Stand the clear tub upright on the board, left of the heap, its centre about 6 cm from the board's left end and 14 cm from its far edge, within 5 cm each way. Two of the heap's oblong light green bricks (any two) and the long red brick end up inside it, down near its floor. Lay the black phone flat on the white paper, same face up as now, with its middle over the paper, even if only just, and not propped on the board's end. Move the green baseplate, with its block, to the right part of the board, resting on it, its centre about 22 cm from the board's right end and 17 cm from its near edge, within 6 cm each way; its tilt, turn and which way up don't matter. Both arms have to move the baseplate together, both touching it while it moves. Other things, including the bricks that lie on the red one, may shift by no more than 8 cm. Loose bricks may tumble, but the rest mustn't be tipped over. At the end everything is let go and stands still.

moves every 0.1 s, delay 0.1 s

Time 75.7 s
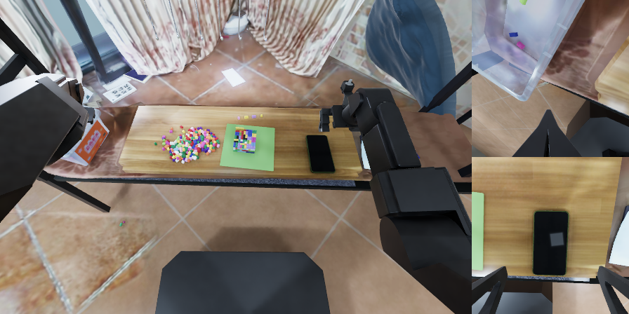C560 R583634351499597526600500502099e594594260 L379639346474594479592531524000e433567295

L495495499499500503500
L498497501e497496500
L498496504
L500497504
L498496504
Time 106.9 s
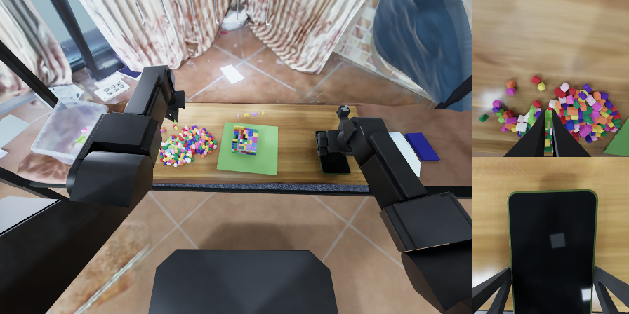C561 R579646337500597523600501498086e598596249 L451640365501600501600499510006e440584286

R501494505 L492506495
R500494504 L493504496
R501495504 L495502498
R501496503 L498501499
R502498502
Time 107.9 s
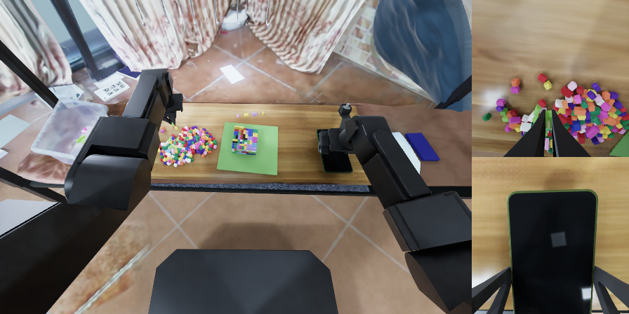C561 R580644338500597525600501498086e601594250 L449641363499600501599501510006e437586282

hold
R514501502 L488496496503502499500
R527502503 L476492491506504499500
R549504504 L455486485510505499500
R562506503498503499500 L445480482513507499500
R567508502497504499500 L439474482515508500500
R565508502498503500500 L440472482515508499500
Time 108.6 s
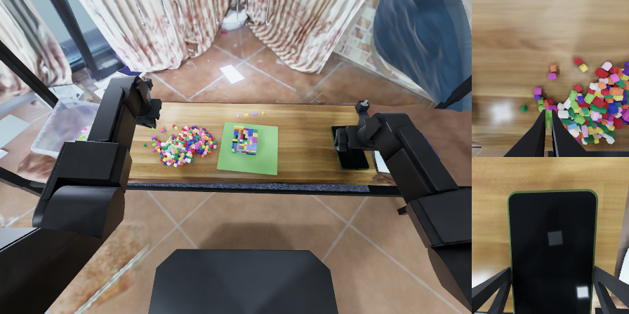C561 R598643340499596527600501501086e609588250 L428636355501599515600500496006e422589269

R564508502498503500500 L442472483515508499500
R566509500497504499500 L440474482515507500500e449487460
R566509500497504500500 L438479484513505499500e450480466
R565509499497504500500 L432484484510504502500
R563514498497505500500 L436495494507499499500
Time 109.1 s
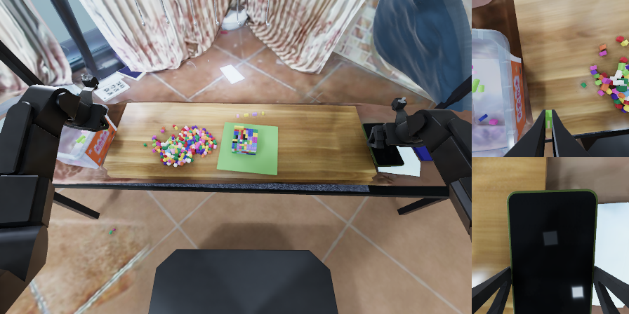C561 R626644344499596528600501502086e618578256 L398623347505592538598503480006e400584253

R559521496496504500500 L435508499504494497500
R537530491495504500500 L444532502499493497500
R518535485494505500500 L453543506497495498500
R503532484494502500500 L471554502494497498500
R497524488495501501500 L483558497492496497500
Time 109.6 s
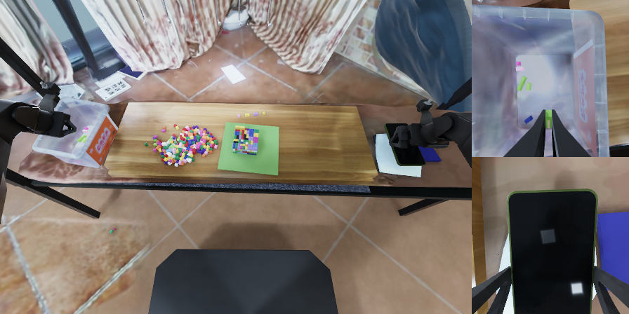C561 R643651344500596528600500497086e620568266 L374636349503591542598504483006e392574257

R496516494 L494548496492497497500
R498514496 L504538499494497497500
R498512495497500500515 L509522501497498497511
R497511493496501500515 L509511500497499497511
R497510493497500500510 L506503502500499498507
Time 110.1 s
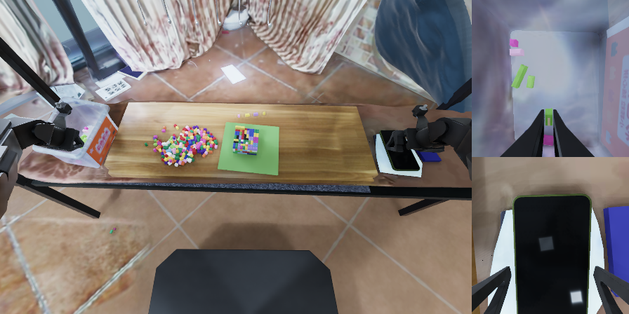C561 R643653345500596528600501497099e618567270 L371650347503594535599502485015e394567269

R496511492 L505501504
R496511492 L506500505
R496511492 L506501505
R497504493 L506486505503500498500
R498495494 L506471504504500498500
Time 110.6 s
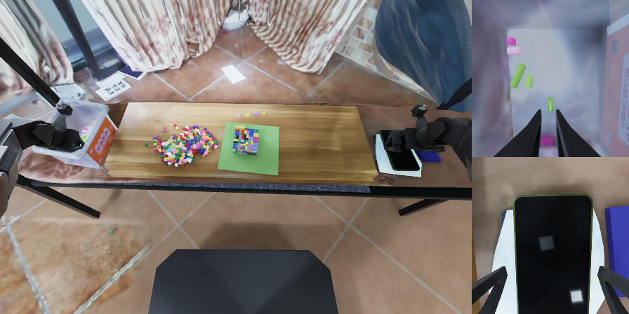C561 R642654344500597525600500497099e619568268 L372649347505594533599499487015e394569266

R499481499 L510450505507502501500
R501472501 L511434505508501502500
R507467503504500499500 L530437509509510502500
R504469504504500500500 L547450508506517502500
R501477503 L558477503501524502495
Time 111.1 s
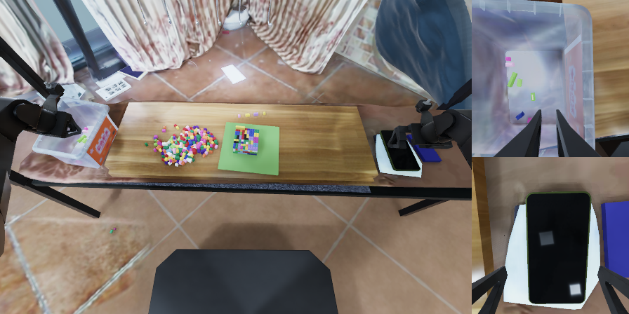C561 R640644344500597524600501498099e621570262 L385626348509592538597500477015e393576255

R502484500 L568497502499529502495
R504491498 L559509503496530504495
R504496497 L548508507496530506500
R504499497 L533503513497528509500
R504500497 L530507512497527509500
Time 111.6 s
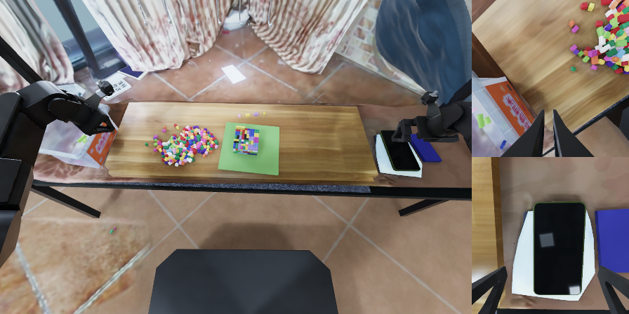C561 R640640345500597525600501499099e623570260 L409627348517595526574505433009e396576260

R504500497 L535514509495528508500
R504500497 L538515508494528508500
R503500497 L537512510495528508500
R502500498 L536510511496528508500
L535510510495527508500
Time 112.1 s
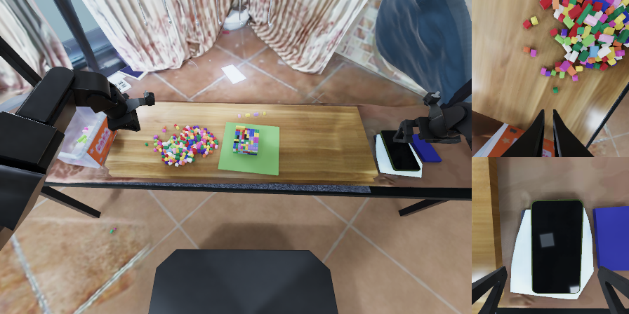C561 R641640344500597525600501498099e623570259 L429634352511599510523508403009e405568279

L535511510495528509500
L530510509496526508500
L525509507496524508500
L512510504497514507500
L506512503499506505500
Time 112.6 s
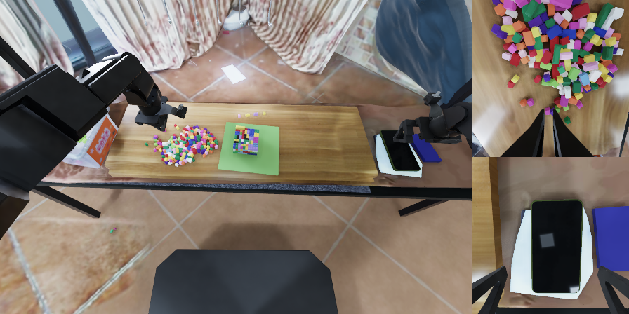C561 R641639344500597526600501498099e623570259 L444639355501600501479501402009e417558296

L500516502e512493510
L496518501e512494510
L492509502499500503500
L495502503
L497497505
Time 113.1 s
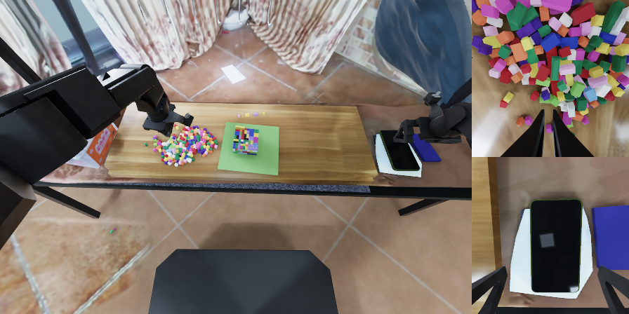C561 R641639344500597526600501498099e623570259 L445646354501600500478500402009e422556299

L497497505
L498498504
L498498504
L499498503
L500499502
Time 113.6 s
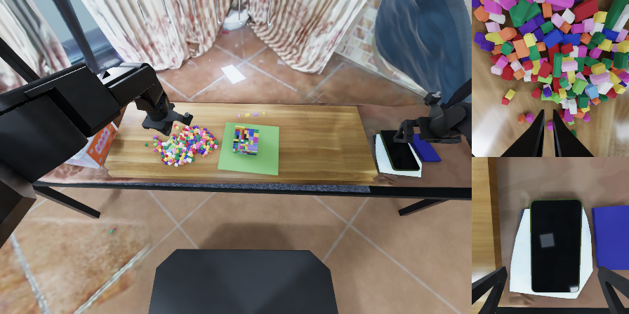C561 R641639344500597526600501498099e623570259 L444645355500600500478500402009e423556300

hold
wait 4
L502506501500500500495
L504511503500500500495
L503513501
L500511500
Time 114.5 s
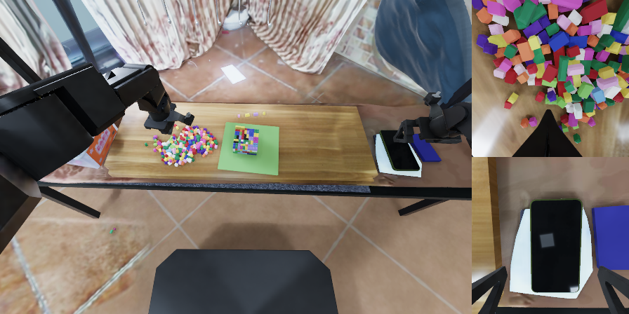C561 R641639344500597526600501498099e623570259 L446648356501600501478501403000e425556301

L496509500
L495508499
L498506499
L500505499
L499504502501495500500
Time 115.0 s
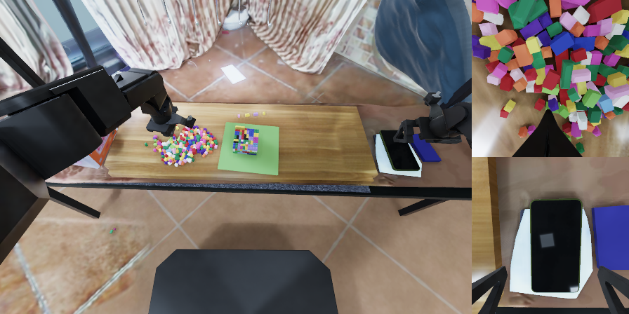C561 R641639344500597526600501498099e623570259 L445650356500600501478501402000e428556302

L497503505502490500500
L498503506503486497500
L497504506503484498500
L497507504502483498500
L498510502502483497500
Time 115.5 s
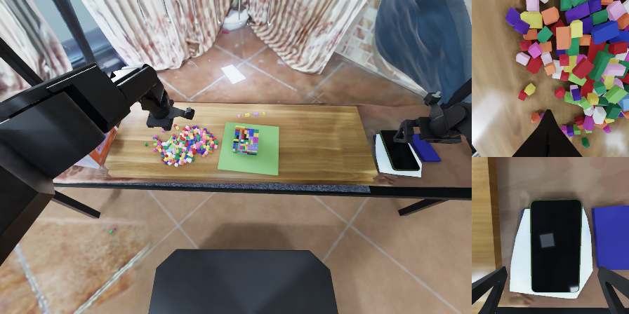C561 R641639344500597526600501498099e623570259 L442648363497600508500508400000e428557301

L501510498500490497500
L502509493499496498500
L501505493
L504502494
L502496495499500498527
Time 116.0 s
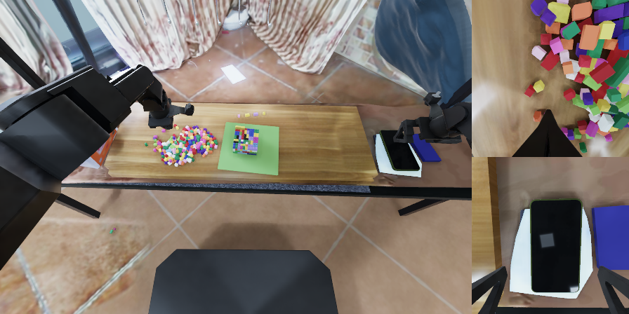C561 R641639344500597526600501498099e623570259 L443649363497600509509509401000e427559300

L498491494500500498527
L497490495500500498517
L498491494
L501497495
L502501496
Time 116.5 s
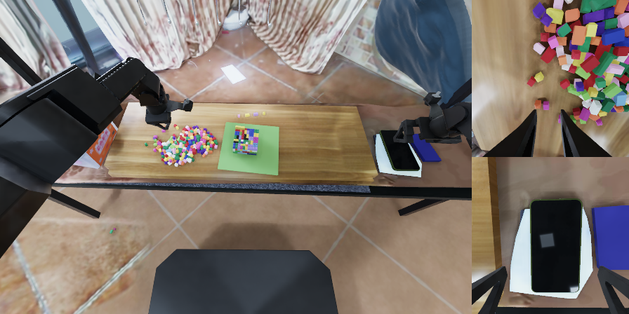C561 R641639344500597526600501498099e623570259 L443643363498600509509509401026e423560298

L499505494
L498506494
L498505495
L497505494
L498504496
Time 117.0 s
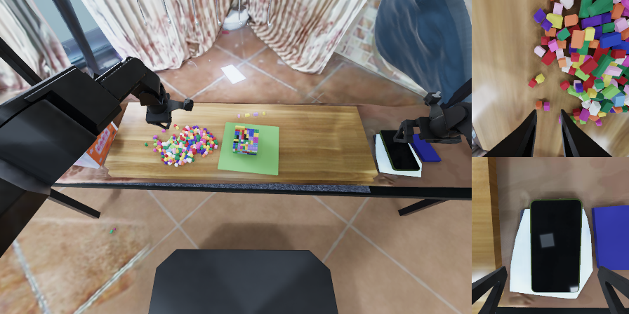C561 R641639344500597526600501498099e623570259 L443643362498600509509509401026e422560298

L499503498
hold
hold
L502501497499505500482
L504502494498510500482
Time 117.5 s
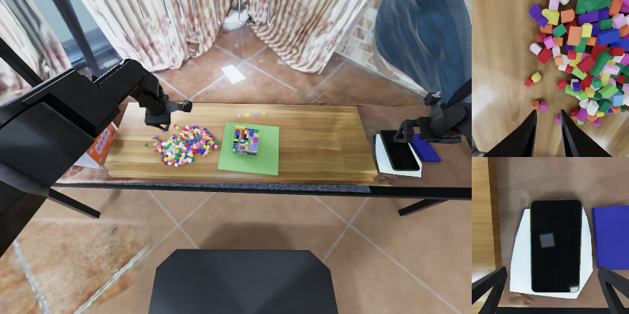C561 R641639344500597526600501498099e623570259 L443644361500600508509508401021e422560297

L502502492497516503492
L502500491496520503500
L501496497498517503500
L500494502500513503500
L498499503500507502500
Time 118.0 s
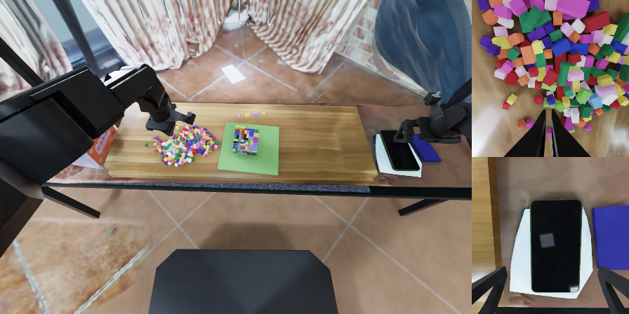C561 R641639344500597526600501498099e623570259 L447646355502600500481501402006e424558299

L496504503501502502500
L496502505
L496501503
L496500503
L496500503
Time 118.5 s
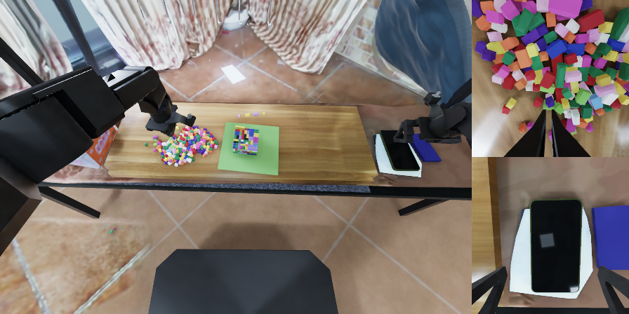C561 R641639344500597526600501498099e623570259 L446647355502600501479501402006e424557300

L496500503
L497500503
L499499503
L501498504
L501498503
L501499502
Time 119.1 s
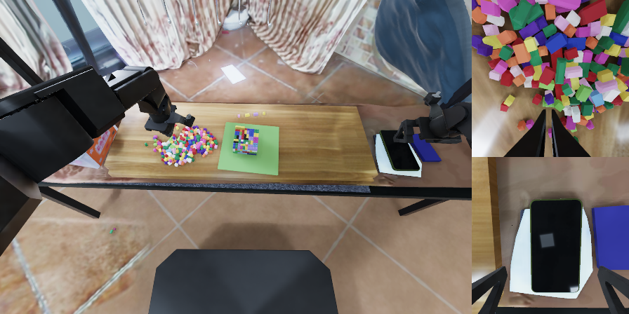C561 R641639344500597526600501498099e623570259 L445647355500600501479501402006e425557300

hold
hold
L501505500
L501508500499501500500
L500510499
L498508500
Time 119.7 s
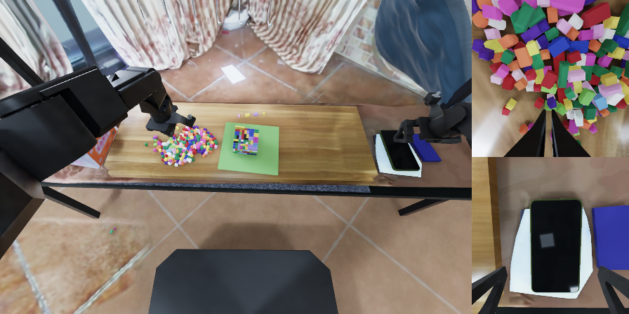C561 R641639344500597526600501498099e623570259 L446649356501600500478500403006e426556301

L497508499
L497509496
L497508495
L499506496
L498506498500497501500
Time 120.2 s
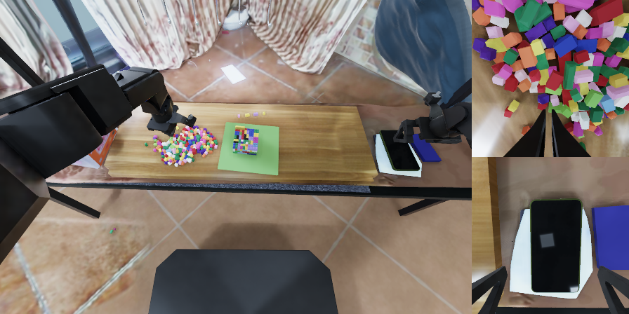C561 R641639344499597526600501498099e623570259 L446649357500600501478501402006e429556302

L497506499501495501500
L500505500501491498500
L499507500501488497500
L496509500501486498500
L497510500501485498500
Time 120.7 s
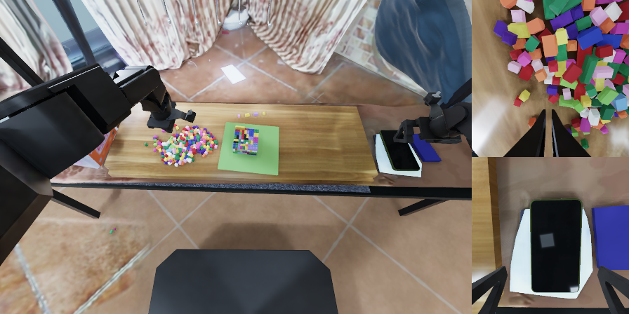C561 R641639344499597526600501498099e623570259 L444648360498600506490506401006e428557302

L499510500501486497500
L499509500501487498500
L499508496500492498500
L502509493498497497500
L501506492
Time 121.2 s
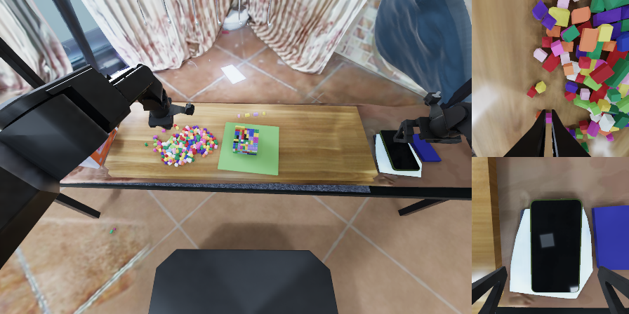C561 R641639344499597526600501498099e623570259 L443649364498600510508510401006e428559300

L499502494
L502496495
L502491496
L500490495
L497491493
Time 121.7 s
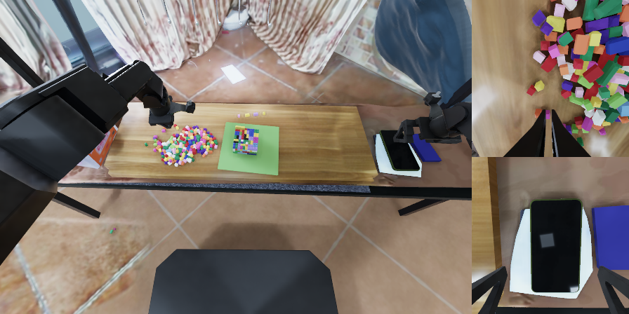C561 R641639344499597526600501498099e623570259 L443644363497600508509509401006e425559299

L499498493
L500503495
L500505495
L499505494
L499505494
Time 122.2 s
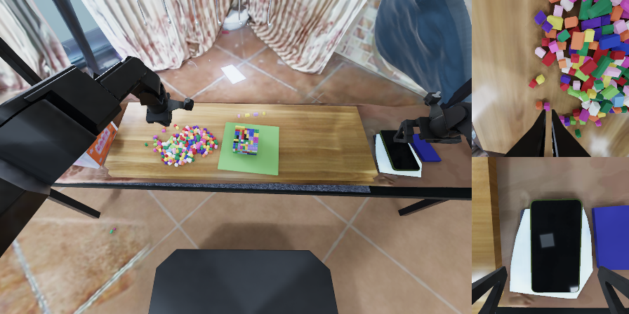C561 R641639344499597526600501498099e623570259 L443643363498600509509509401006e422560298

L499506494
L497505495
L497502498
hold
hold
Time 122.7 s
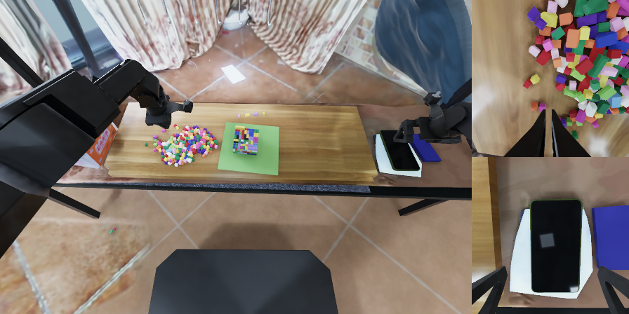C561 R641639344499597526600501498099e623570259 L443644361499600508510508401006e422561297

hold
L502501497499505500500
L503502494498510500500
L501502492497516503500
L502500492496520503500
L501496499498517504500
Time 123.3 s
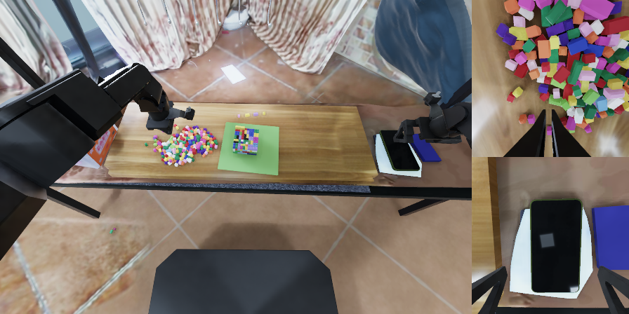C561 R641639344499597526600501498099e623570259 L446647355503600501490501401006e423559298

L501495503500513504500
L501501503500507502500
L501505503501503502500
L500506505
L500509503
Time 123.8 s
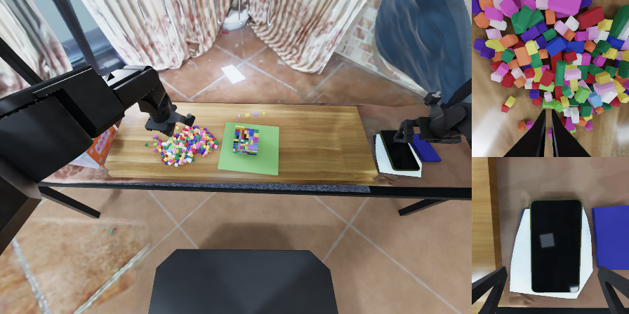C561 R641639344499597526600501498099e623570259 L446647355501600501479501402006e425557300

L500509501
L499507501
L499507502
L499507501
L499505501
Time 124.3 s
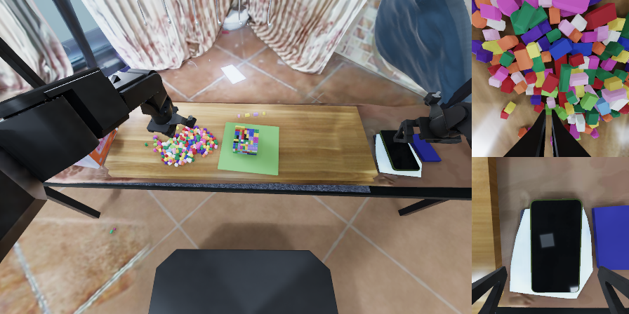C561 R641639344499597526600501498099e623570259 L446650356501600501479501402006e427557301

L499502501
L499502501
L500502502
L499502501
hold
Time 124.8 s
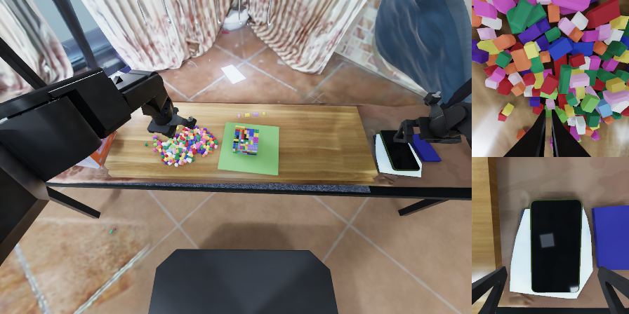C561 R641639344499597526600501498099e623570259 L446651356501600501479501402006e428557301

hold
hold
L500502501
L500503501
L499504501500499500500
L498503502500497500500
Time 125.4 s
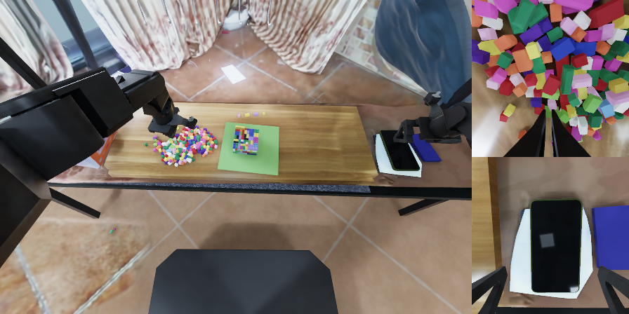C561 R641639344499597526600501498099e623570259 L446651356500600501479501402006e429557302

L497503503501494500500
L497503504502491500500
L497504503502488498500
L498505502501488497500
L499505503501488497500
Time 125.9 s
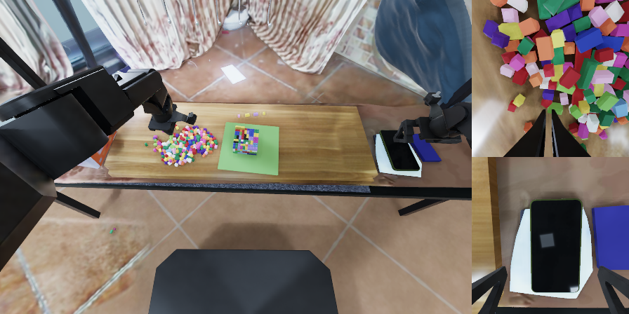C561 R641639344499597526600501498099e623570259 L444651359498600505492504400006e430558302

L500504504502488498500
L500504503502489498500
L500505501501490497500
L500505499500493498500
L502504498499497498500
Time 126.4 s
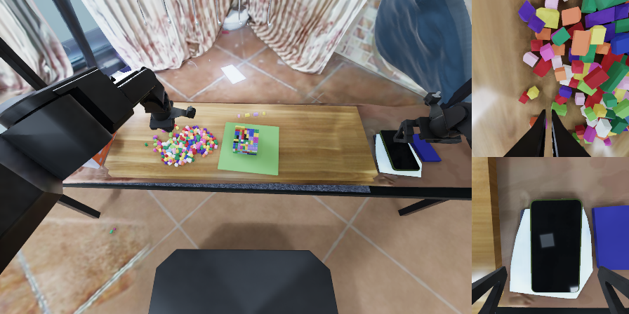C561 R641639344499597526600501498099e623570259 L443651362496600508508508401006e429559301

L503500497
L502495497
L503491498
L501488499501500497500
L498486498
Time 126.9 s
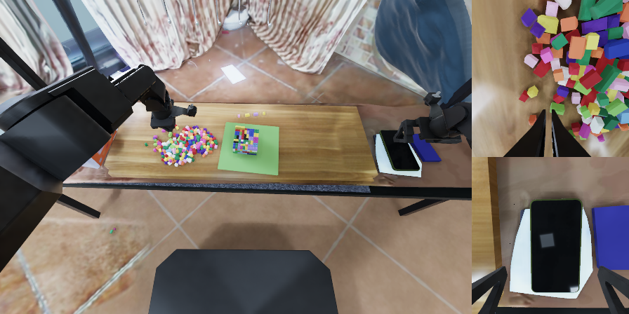C561 R641639344499597526600501498099e623570259 L444648362496600507509507401006e428559300

L498486498
L501492499502500497500
L502497500
hold
L499501499
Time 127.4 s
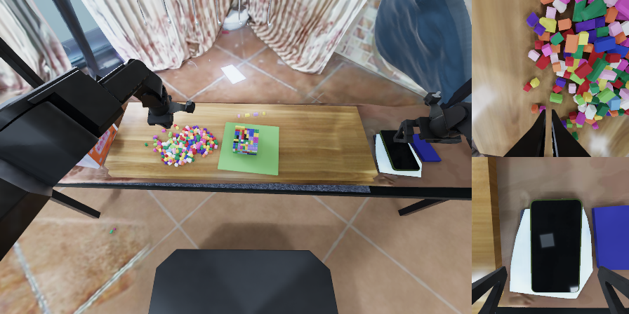C561 R641639344499597526600501498099e623570259 L444644361497600507508508401006e423561297

L498501499
L497501499
L498501499
hold
hold
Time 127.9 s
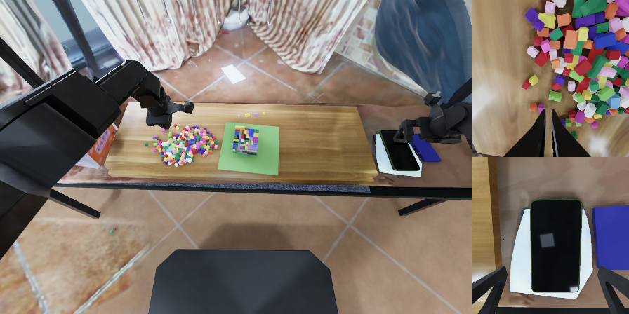C561 R641639344499597526600501498099e623570259 L443644361498600508509508401006e422561297

hold
hold
L501506496498508500525
L501511494498515500525
L495507497498511504514
L496502504500503504500
